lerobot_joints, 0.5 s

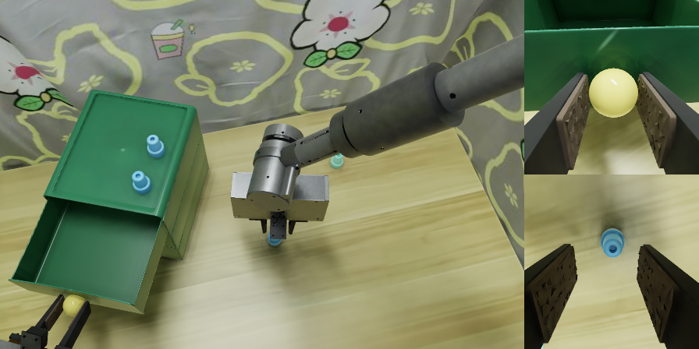R joints 22 106 -43 -65 -32 -38 80, 439 -33 85, 0 -1 -100, 26 97 -1, 39. L joints 130 97 -62 -128 8 16 -7, 333 302 196, 81 -40 -42, -44 -90 0, 31. Camera 132 64 897, 45 -10 -89, -22 -98 0
{"right_j1.pos": 22.1, "right_j2.pos": 106.3, "right_j3.pos": -43.1, "right_j4.pos": -64.8, "right_j5.pos": -32.4, "right_j6.pos": -38.3, "right_j7.pos": 79.8, "right_grip.pos": 50, "left_j1.pos": 130.4, "left_j2.pos": 96.7, "left_j3.pos": -62.2, "left_j4.pos": -128.0, "left_j5.pos": 7.6, "left_j6.pos": 15.8, "left_j7.pos": -6.9, "left_grip.pos": 39}

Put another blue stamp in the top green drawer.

{"right_j1.pos": 16.4, "right_j2.pos": 110.0, "right_j3.pos": -45.1, "right_j4.pos": -59.8, "right_j5.pos": -33.9, "right_j6.pos": -36.7, "right_j7.pos": 80.0, "right_grip.pos": 51, "left_j1.pos": 130.4, "left_j2.pos": 96.7, "left_j3.pos": -62.2, "left_j4.pos": -128.0, "left_j5.pos": 7.6, "left_j6.pos": 15.8, "left_j7.pos": -6.9, "left_grip.pos": 26}
